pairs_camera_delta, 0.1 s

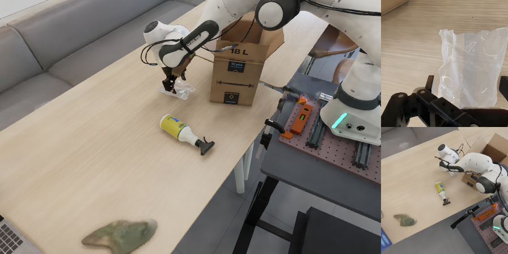R -54 -199 1235, 30 55 78, -50 78 -36, 84. Camera 848, 1 -66 -75

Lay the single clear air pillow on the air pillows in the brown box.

position x=-4 y=+8 z=+16 rotation rx=+0.2 ry=-1.0 rz=+1.1 grip=+1
